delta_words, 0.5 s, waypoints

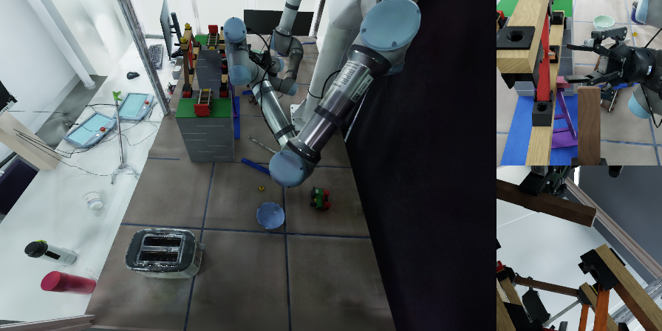R -69 587 1105, -85 -39 -37, 11 -81 58, 48. L -46 559 945, -2 78 62, 100 0 3, 20. Camera 1019, 1 82 57, 100 -1 0

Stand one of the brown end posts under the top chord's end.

R right 0 tipaway 0 open 1 L left 69 up 2 near 8 close 20
